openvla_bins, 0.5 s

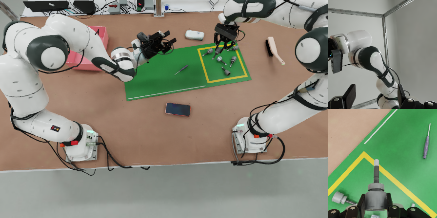R 346 -372 1000, -17 55 82, -80 -56 21, 33. L 40 -368 807, 83 -33 -45, -52 -16 -84, 64. Camera 1018, 1 -31 -95

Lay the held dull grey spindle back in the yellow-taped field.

136 139 168 120 117 113 0 128 128 128 128 128 128 184
